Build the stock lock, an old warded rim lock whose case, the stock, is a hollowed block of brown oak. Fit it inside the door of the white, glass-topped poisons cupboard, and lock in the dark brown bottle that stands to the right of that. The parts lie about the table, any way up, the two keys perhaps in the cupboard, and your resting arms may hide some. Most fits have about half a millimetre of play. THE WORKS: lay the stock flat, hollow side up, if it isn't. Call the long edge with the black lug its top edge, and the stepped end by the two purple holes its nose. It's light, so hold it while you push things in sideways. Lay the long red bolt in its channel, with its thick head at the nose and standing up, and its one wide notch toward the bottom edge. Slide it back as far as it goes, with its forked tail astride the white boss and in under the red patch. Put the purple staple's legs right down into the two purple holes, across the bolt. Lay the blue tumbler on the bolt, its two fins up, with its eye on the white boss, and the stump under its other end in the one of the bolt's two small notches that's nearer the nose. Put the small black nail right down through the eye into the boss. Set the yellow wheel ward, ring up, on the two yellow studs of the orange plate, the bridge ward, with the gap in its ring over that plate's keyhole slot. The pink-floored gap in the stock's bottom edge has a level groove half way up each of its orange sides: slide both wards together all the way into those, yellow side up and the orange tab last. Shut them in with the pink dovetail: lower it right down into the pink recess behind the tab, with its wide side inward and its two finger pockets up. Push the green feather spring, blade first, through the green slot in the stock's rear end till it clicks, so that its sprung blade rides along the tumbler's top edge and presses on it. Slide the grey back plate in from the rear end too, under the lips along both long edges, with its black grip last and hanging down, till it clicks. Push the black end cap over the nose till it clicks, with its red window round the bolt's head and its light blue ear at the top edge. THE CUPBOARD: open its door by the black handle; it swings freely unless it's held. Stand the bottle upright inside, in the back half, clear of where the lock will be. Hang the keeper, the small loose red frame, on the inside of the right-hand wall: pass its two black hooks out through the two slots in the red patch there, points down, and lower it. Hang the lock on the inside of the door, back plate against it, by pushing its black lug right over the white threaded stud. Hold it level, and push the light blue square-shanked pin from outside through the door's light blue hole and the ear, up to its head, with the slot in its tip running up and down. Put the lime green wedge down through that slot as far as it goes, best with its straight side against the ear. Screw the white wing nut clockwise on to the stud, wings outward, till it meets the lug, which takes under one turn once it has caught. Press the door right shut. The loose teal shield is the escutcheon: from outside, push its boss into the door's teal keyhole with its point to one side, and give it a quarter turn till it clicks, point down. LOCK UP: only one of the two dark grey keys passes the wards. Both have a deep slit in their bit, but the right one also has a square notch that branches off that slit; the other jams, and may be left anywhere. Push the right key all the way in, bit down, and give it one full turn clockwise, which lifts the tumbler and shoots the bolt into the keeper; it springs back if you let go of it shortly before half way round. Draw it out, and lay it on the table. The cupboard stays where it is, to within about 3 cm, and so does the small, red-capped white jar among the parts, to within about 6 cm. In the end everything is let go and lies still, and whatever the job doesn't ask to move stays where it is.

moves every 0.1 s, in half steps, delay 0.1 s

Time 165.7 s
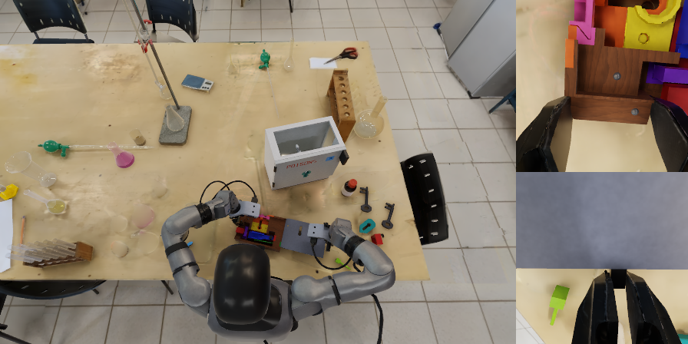C564 R562750300503600499525500597010e571675267 L483750324526596495484500401054e440687298

R488498507502494504491 L504500500
R490498505502496504491 L506500498
R492498504 L506500498
R492500502 L506498498
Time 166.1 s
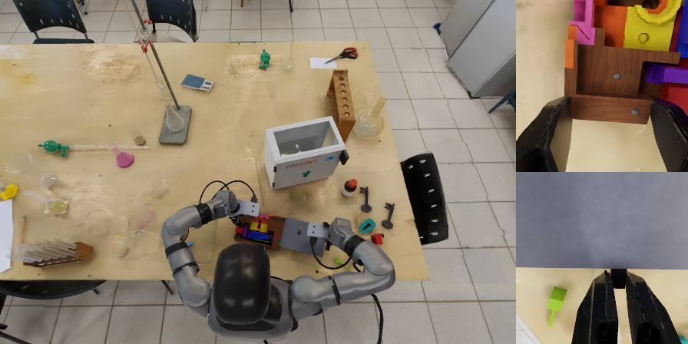C564 R561750301502600500525499597010e571675267 L482750324526597496484500401054e440687298

R492500502 L508498498
R490504501500494504491 L508498498
R486510497500492508491 L508498498
R480512499500492508491 L508498498
R474510500500494506491 L508498498
R468508500498494504491 L508498498
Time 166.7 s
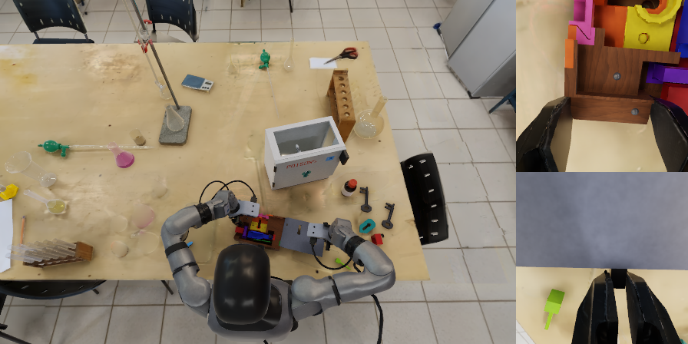C564 R561750301501600501523499597010e571675267 L482750324525597496485500401054e439687298

R462506500498496504491 L508498498
R456502505498494506491 L508498498
R454500507500492508490 L510498495
R454500509500492508490 L514498495502506498490
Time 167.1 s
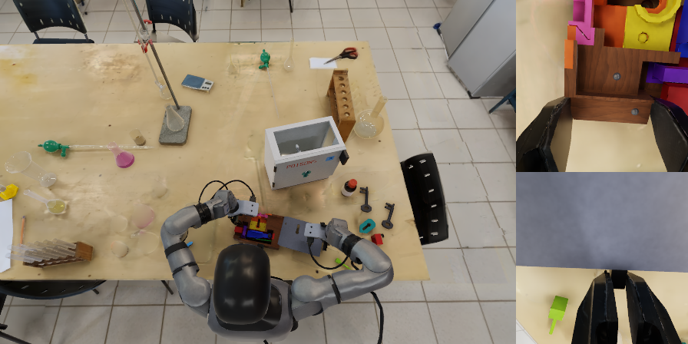C564 R559751301503600500525499597010e571676269 L481750325525597496486500401053e439687298

R450500509501492510490 L518498493500508496490
R448498509503490510490 L518498493500508496490
R447498511503490510490 L520498493500508496490
R443496515505488510490 L521498491500510496490
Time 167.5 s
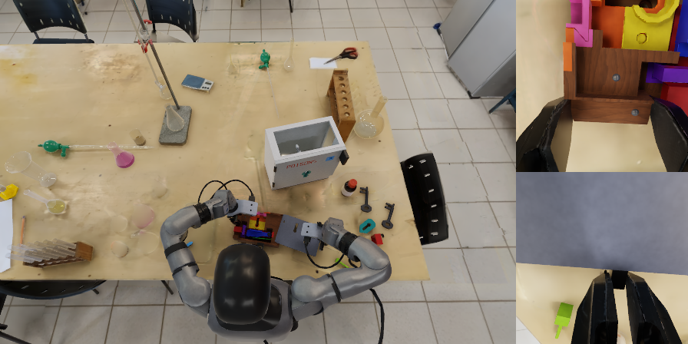C564 R557751301504600498527501596010e570677271 L480750325524597497488500401053e439687298

R441496520505488510490 L523498491500510496490
R439494522507486512490 L525498488500512494490
R439494524507486514490 L527498486500512494490
R437494526509486513490 L529498484500514492490
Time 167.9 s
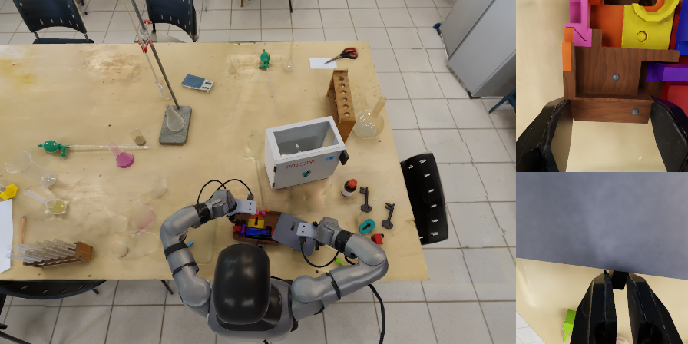C564 R553752300504600496528502596011e569678274 L479750326523597498490501400053e439687298

R439494526509486511490 L533498482498516492490
R440492528511486511490 L537498482498518492490
R435492526509486513490 L539498480498518492490
R432492528509484515490 L541498480497518490490
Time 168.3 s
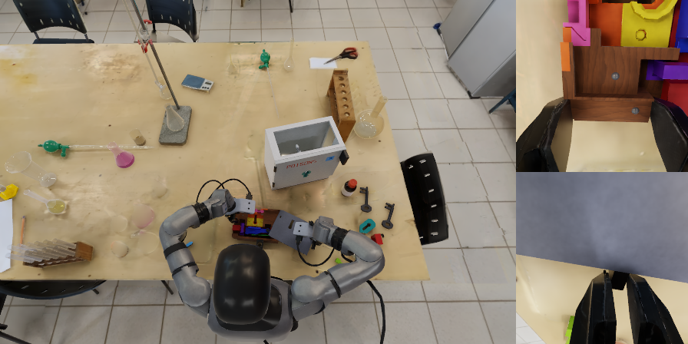C564 R551752301506600496529502596011e568679277 L477750327522598499492501400053e438687298

R426492531511482517490 L541498478497518490490
R420492533511482519490 L541498478497518490490
R416490533511482519490 L543498477495520490490
R412490531509480521490 L547498475495520490490
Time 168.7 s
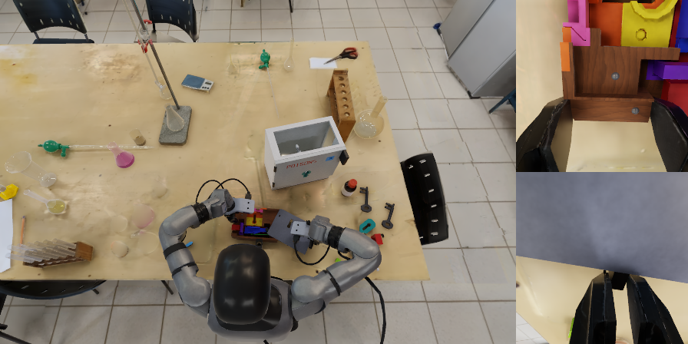C564 R549752301509599495531502595011e567680279 L477750327521598500493502400053e438687298

R408490532511478523490 L549498475495520488490
R406490534512478525490 L550498473495522488490
R402490534512478527490 L552498473495522488490
R396490534512476529490 L554498473495522488490
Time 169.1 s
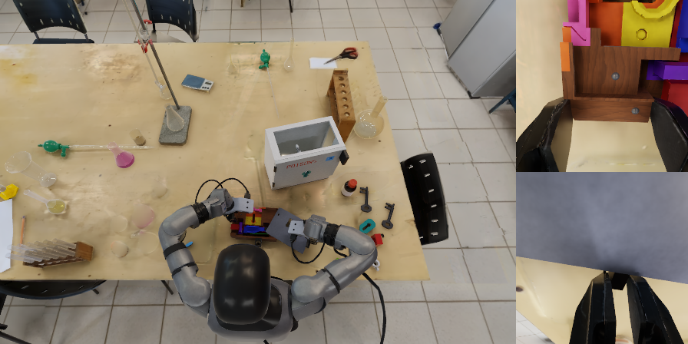C564 R548752301513599494533501595011e565682282 L476750328520598501494502400053e438687298

R390490539512474531490 L554498471495522486490
R384490541512474533490 L554498471495522486490
R376492542514472537490 L554498471495524486490
R372492540514472539490 L558498470495524486490
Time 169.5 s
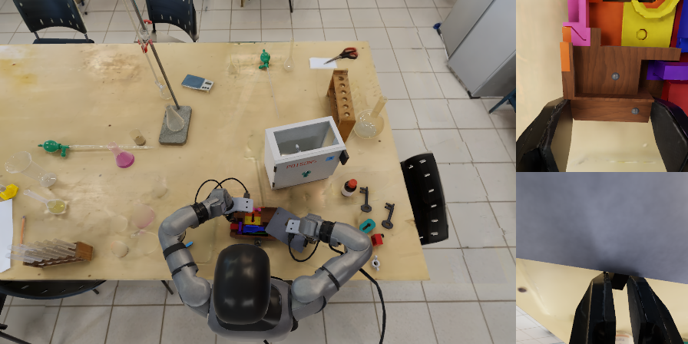C564 R547752302518598493534501594012e563683285 L475750328519598501495502400053e438687297

R366492542515470543490 L558498468493524486490
R358494545515470547490 L558498468493524486490
R358496545515468551490 L558498468493524486490
R358498545517468555490 L558498468495524486490
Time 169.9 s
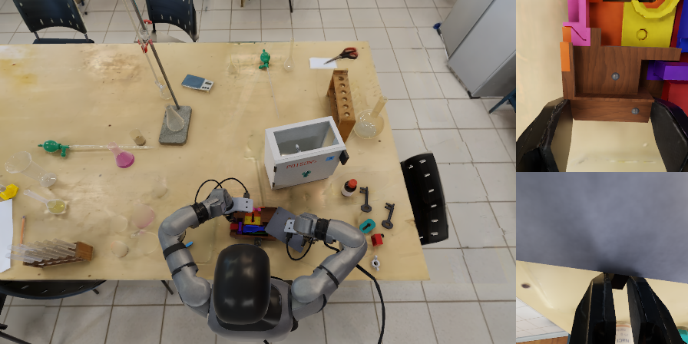C564 R547751302524597491536500593012e561685287 L475750328519598501495502400053e438687297

R358500545517466557490 L560498468495524486490
R358500545517466557490 L560498468493526486490
R361500546518466559490 L558498468493524486490
R358500545518466559490e485488513 L558498468493524486490
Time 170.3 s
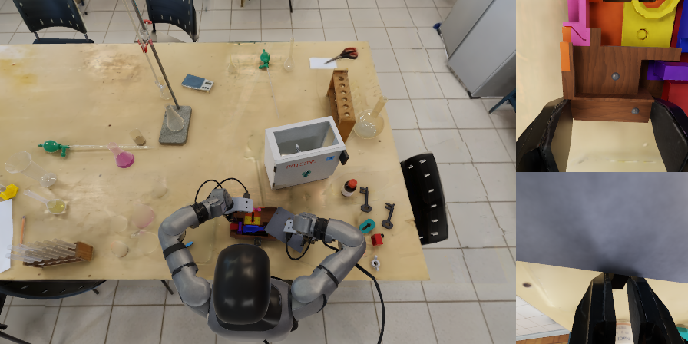C564 R547751302525596491536500593012e560685288 L475750328519598501495502400053e438687297

R358500545518466559490e485486513 L560498468493524486490
R358504545518466559490 L560498468493524486490
R358506545518468561490 L560498468493524486490
R358504545518468561490 L560498468493526486490
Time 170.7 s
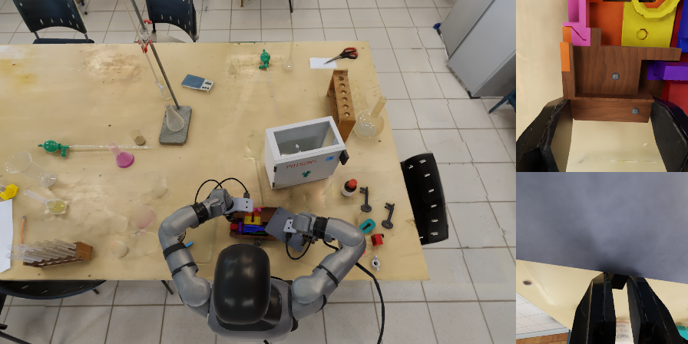C564 R547750302525596491536500593012e560683288 L475750328519598501495502400053e438687297

R358504545518468559490 L560498468493524486490
R358504545518468559490 L560498468493524486490
R358504545518468559490 L560498468493524486490
R500500500500500500490 L560498468493524484490
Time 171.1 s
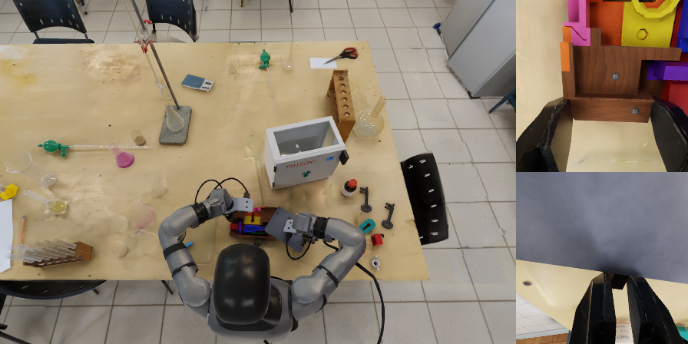C564 R547750302525596491536500593012e560683288 L475750328519598501495502400053e438687298

L560498468493524486490
R510494497 L560498468493524486490
R506498500 L558498468493524486490
R498502502502494504490 L552498469493522486490
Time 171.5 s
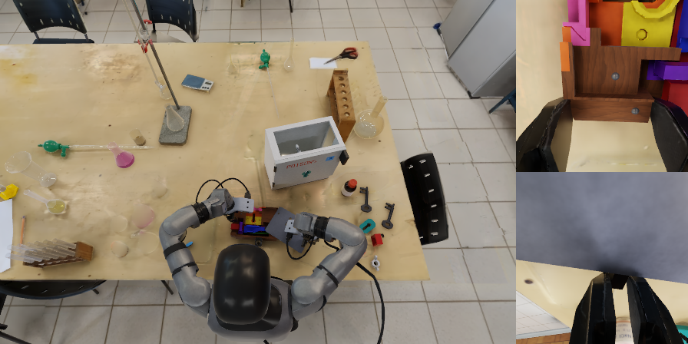C564 R548750301525596489537501593012e560682288 L476750328520598501493503400053e438687298

R494502506504494504490 L544498471493520488490
R490502509504494506490 L542498471493518488490
R490502507502494506490 L540498474493518490490
R490502507502494506490 L540498474493518490490
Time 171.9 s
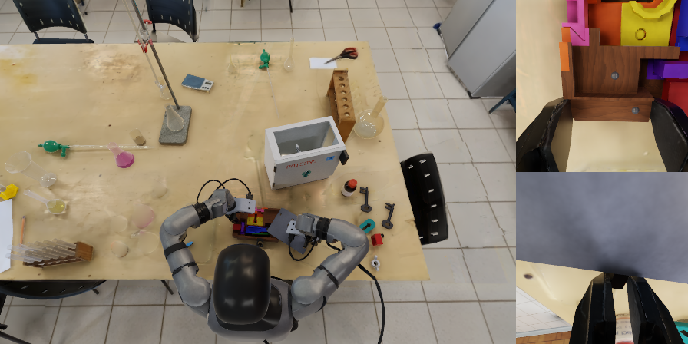C564 R549750300525596489537501593012e561681287 L478750327521598501491503400053e439687298

R490500507502494504490 L538498474493518490490
R492500506504494504490 L538498474493518490490
R492500506504494504490 L536498474493516490490
R494502506504494504490 L536498474493516490490
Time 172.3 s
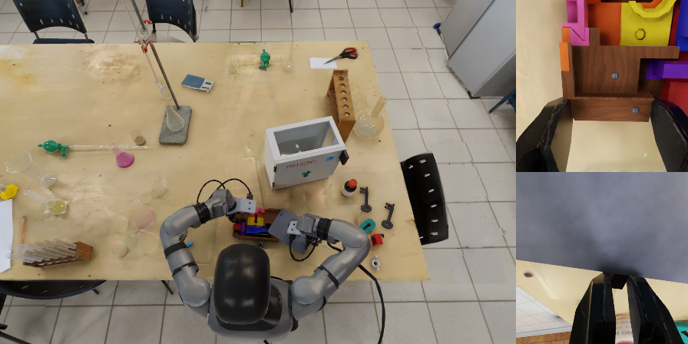C564 R550750299525596489537501593012e561681286 L478750327522598501490503400053e439687298

R494502508504494504490 L535498476494516492490
R492502508504494504490 L535498476494514492490
R490502509502496504490 L533498476494514492490
R490502509502496504490 L533498476494514492490
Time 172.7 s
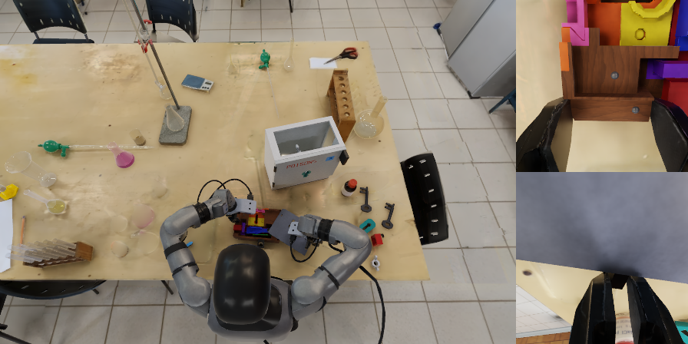C564 R550750299525596489536501593012e562681286 L479750327522598500490503401053e439687298

R490502509502496504490 L533498476494514492490
R501500510504492504490 L533498476494514492490
R513500509504490504490 L533498476494514492490
R521498509506488502490 L533498478496514492490
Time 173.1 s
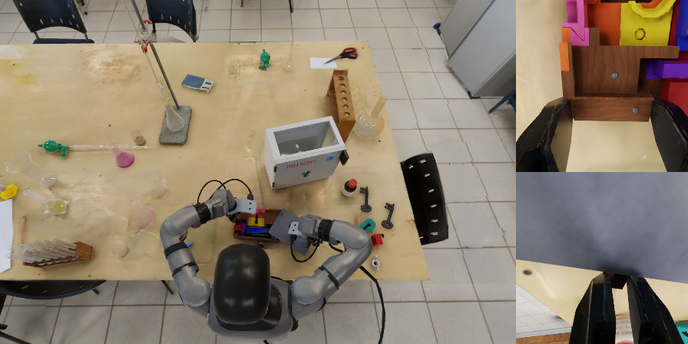C564 R551750299524597489536502593012e562680285 L479750327522597500489502401053e439687298

R523498511506488502490 L529498480496512492490
R527498510506488500490 L525498480496512492490
R531498508504488498490 L523498483494510494490
R532498506504488498490 L521498483494508494490
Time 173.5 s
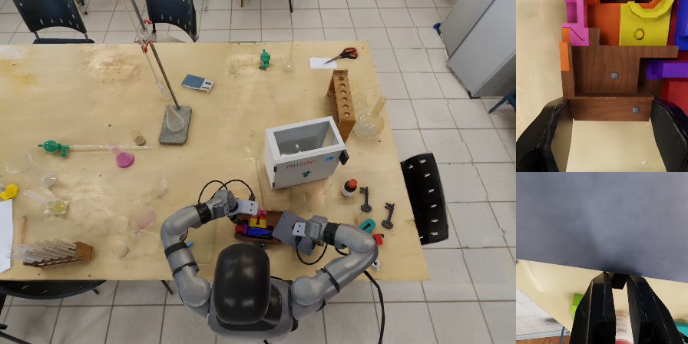C564 R555750300523597492531500595011e565677282 L481750326524597499487502401053e439687298

R534498504502490498490 L517498485496508496490
R534498502502490498490 L513498487496506496490
R536498502502490496490 L510498491
R538498500502492496490 L506500496
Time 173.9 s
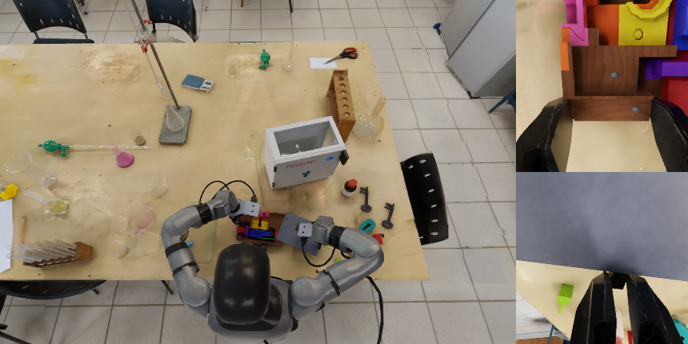C564 R559749300522597495525499597011e567675278 L483750324526597497484501401053e440687298

R540498500502492496490
R530500498500496496490
R522500497 L494500504
R518500495498502494490 L494500504
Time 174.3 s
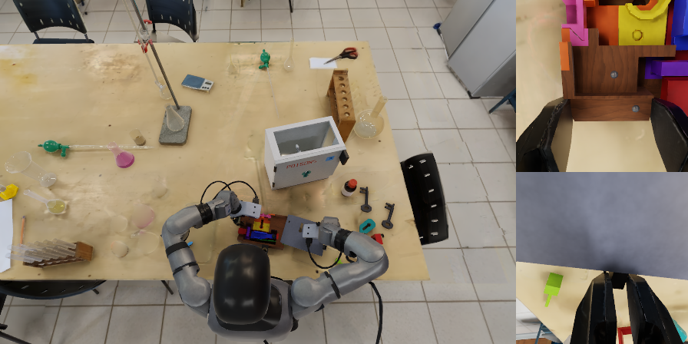C564 R562749301521598498519498598011e568674275 L484750323527596495481500402053e440687298

R516500493500504494490 L494500504
R516502493500504494490 L494500504
R516502493498504494490 L494500504
R516502493498504494490 L494500504
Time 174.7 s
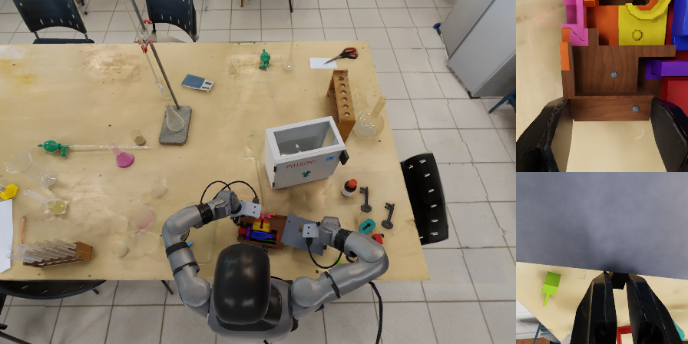C564 R562749301522598498518498598011e568674275 L484750323527596495482500402053e440687298

R513502491498504496490 L496500504
R510500495 L496500504
R506500498 L496500502
L496500502
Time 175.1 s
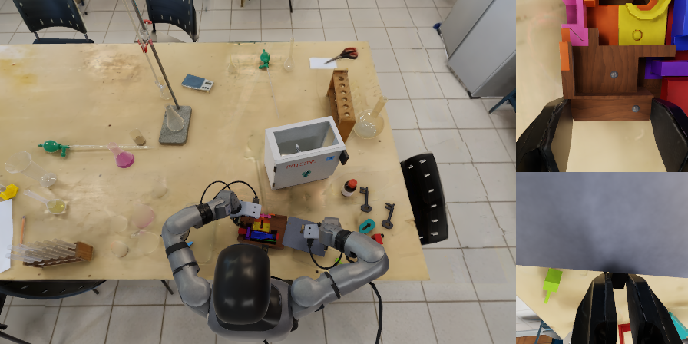C564 R564749301523597498519498598010e568674275 L484750323527596495482500402053e440687298

L496500502
L496500502
L496500502
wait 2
R500500506500494500490
R501500512500490500490
R499500518502486502490
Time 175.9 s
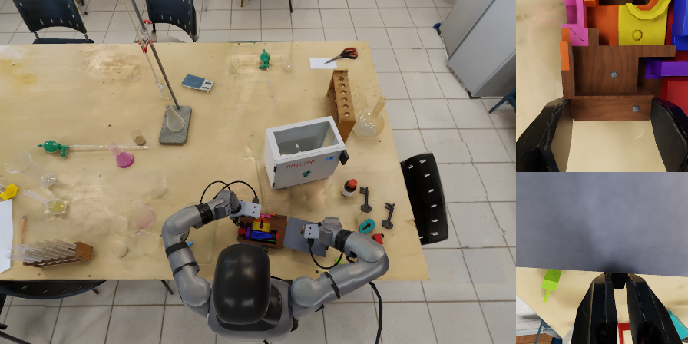C564 R564749301524597497519498598010e568674275 L484750323527596495482500402053e440687298

R497498522502484502490
R493500520502484504490
R495502516502488502491
R493502510500492504491
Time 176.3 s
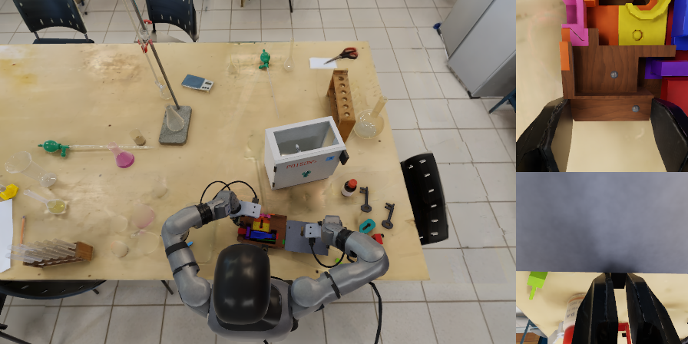C564 R565749303523597499511498599010e568674275 L484750323527596495482500402053e440687298

R494502508500494502491
R494502506
R494500504
R494500502
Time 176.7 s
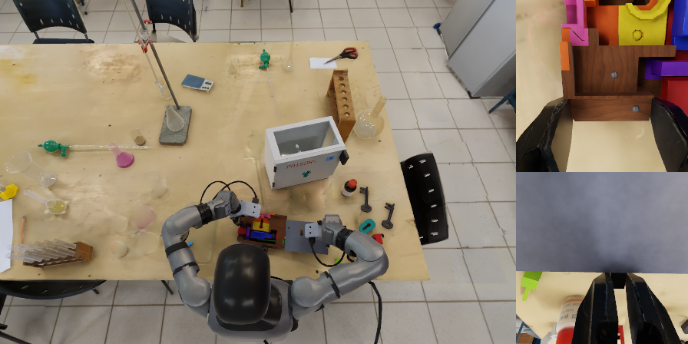C564 R565750304523597500509498600010e568674275 L484750323527596495482500402053e440687298

R494500502
R496500502
R496500502
R496500502
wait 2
R498496502
R498492502
R502494502500508502491
R506498498498516502491
R504500498498516502491
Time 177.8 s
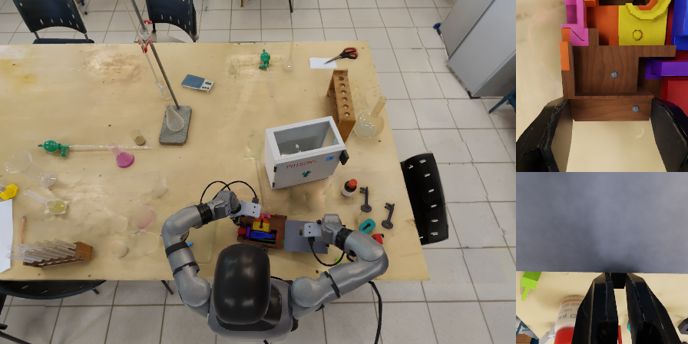C564 R564749305522598500509498600010e568674275 L484750323527596495482500402053e440687298

R502500502498510500491
R494500502
R492502502
R492504500
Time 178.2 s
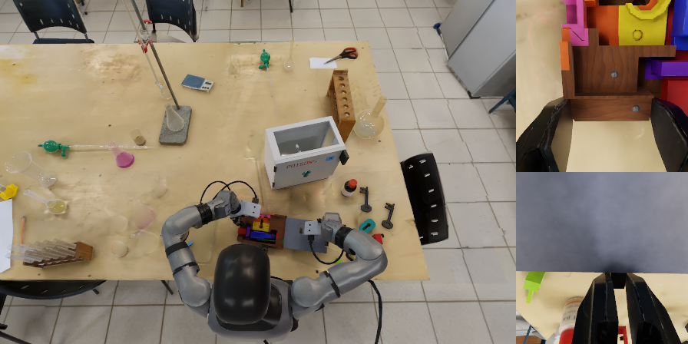C564 R564749305522598498514499599010e568674276 L484750323527596495482500402053e440687298

R494508502
R498506500
hold
hold
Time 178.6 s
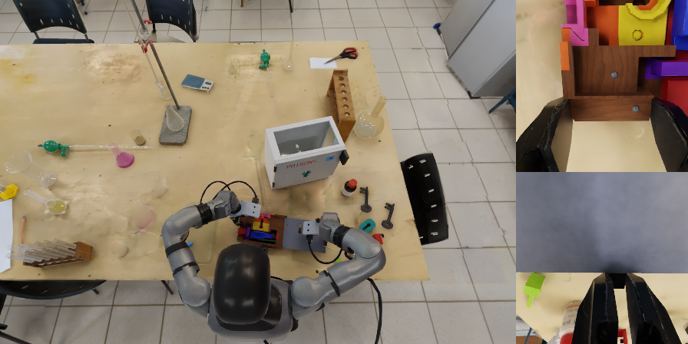C564 R563750305522598498514499599010e567674277 L484750323527596495482500402053e440687298

hold
R496502500
R492502500500502502491
R488502503
R488502501
